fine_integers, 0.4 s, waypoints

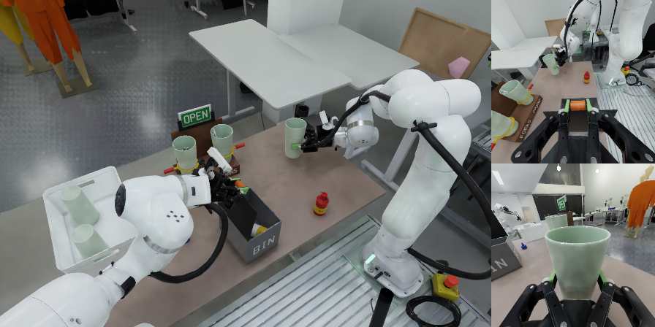R 533 -361 115, 59 79 -17, 79 -61 -11, 77. L 295 48 311, 5 -88 -48, -100 -6 0, 31. Camera -182 337 982, 59 -38 -72, -54 -84 1
53261,-36055,11523,-18432,-7991,-14682,7710,29538,4794,31095,16209,-15282,9559,3119

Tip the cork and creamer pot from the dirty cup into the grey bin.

48575,-32264,12655,-18205,-7924,-12137,3698,29531,4831,31068,16149,-15358,9529,17
